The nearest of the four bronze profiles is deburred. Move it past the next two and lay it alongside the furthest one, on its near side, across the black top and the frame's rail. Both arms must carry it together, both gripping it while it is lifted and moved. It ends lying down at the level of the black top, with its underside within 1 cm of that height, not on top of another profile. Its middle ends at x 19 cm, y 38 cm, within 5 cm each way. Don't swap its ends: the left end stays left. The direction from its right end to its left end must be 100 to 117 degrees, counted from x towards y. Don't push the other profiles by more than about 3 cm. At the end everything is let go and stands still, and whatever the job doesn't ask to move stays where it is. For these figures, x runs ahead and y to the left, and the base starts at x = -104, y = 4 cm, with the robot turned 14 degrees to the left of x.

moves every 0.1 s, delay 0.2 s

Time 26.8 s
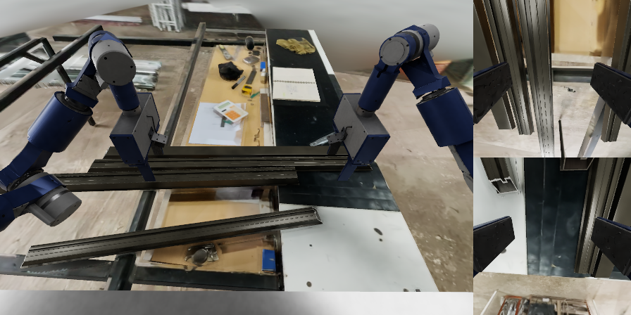C548 R570619352501600501498499600086e613577310 L444618351500600500501500400086e405585313 E500548

hold
hold
hold
hold
hold
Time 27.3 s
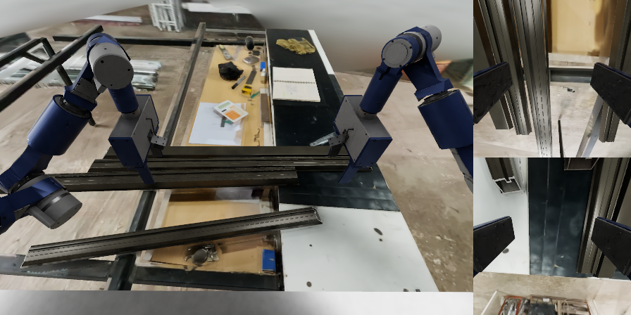C548 R570619351501600501498499600086e614578310 L444618350500600501501501400086e405586312 E500548

hold
hold
hold
hold
hold
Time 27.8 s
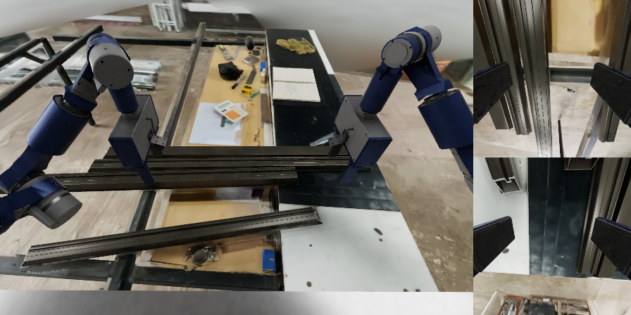C548 R570619351501600501498499600086e614578310 L444618350500600501501501400086e405586312 E500548

hold
hold
hold
hold
hold
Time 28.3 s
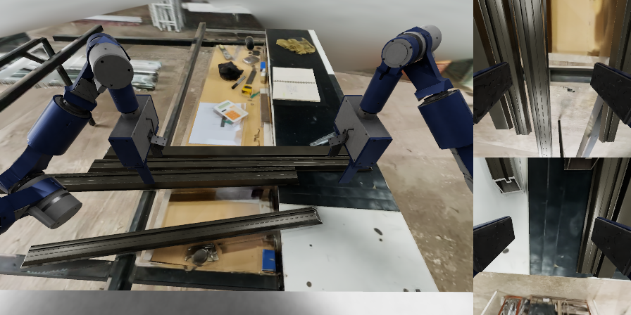C548 R570619351501600501498499600086e614578310 L444618350500600501501501400086e405586312 E500548

done
